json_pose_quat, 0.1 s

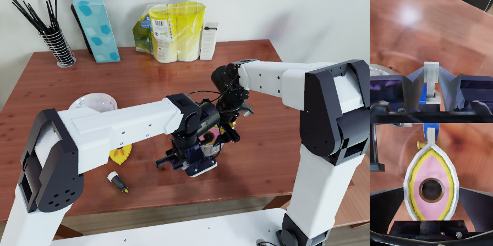R 322 -154 61, -11 32 -94, 94 33 1, 76. L 240 -64 46, 0 0 -100, -36 93 0, 19. Camera -35 -37 623, 59 -6 -80, -11 -99 0
{"right": {"position": [0.322, -0.154, 0.061], "rotation": [0.140, -0.569, -0.804, -0.103], "gripper": 0.076}, "left": {"position": [0.240, -0.064, 0.046], "rotation": [0.002, -0.182, 0.983, 0.001], "gripper": 0.019}}

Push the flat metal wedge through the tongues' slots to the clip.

{"right": {"position": [0.323, -0.154, 0.061], "rotation": [0.140, -0.569, -0.804, -0.102], "gripper": 0.035}, "left": {"position": [0.246, -0.062, 0.046], "rotation": [-0.003, -0.182, 0.983, 0.001], "gripper": 0.000}}
